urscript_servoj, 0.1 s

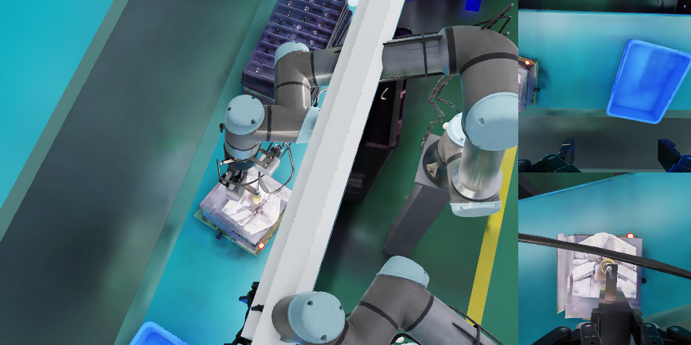R joints 108 -78 93 -108 -89 33, 507 9 240, 6 4 -100, 25 97 5, 36. L joints 73 -125 113 -103 -81 -16, 378 369 420, 46 2 -89, -2 100 1, 88. Camera 261 574 1660, 13 -38 -92, -95 -33 0
servoj([1.8935, -1.3685, 1.6244, -1.8910, -1.5547, 0.5810]) # right
rq_move(151) # right
servoj([1.2683, -2.1885, 1.9674, -1.8058, -1.4123, -0.2846]) # left
rq_move(0) # left

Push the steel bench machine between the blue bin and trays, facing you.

servoj([1.9038, -1.3637, 1.6152, -1.8844, -1.5608, 0.5816]) # right
rq_move(254) # right
